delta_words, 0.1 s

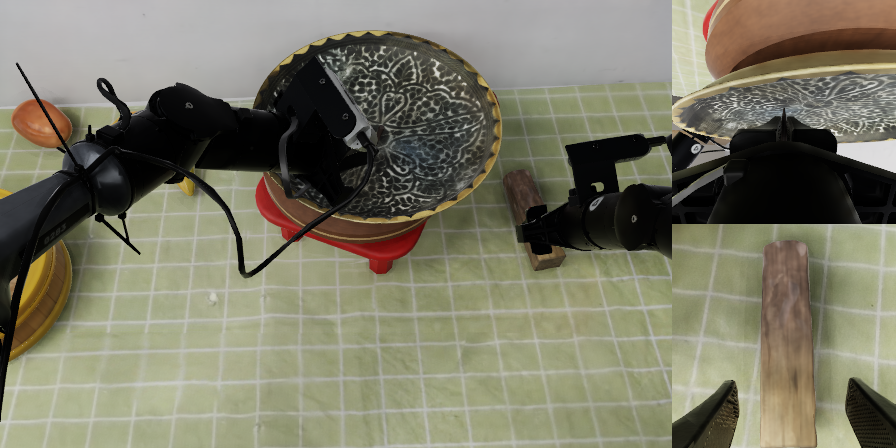R 264 646 388, -8 87 48, 98 0 17, 59. L 26 518 406, 74 57 35, -43 1 90, 5. Camera 709, -1 86 52, 100 1 0

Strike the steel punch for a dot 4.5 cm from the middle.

R left 2 down 11 away 4 tipnear 2 open 1 L right 3 down 4 away 1 tipaway 0 close 5
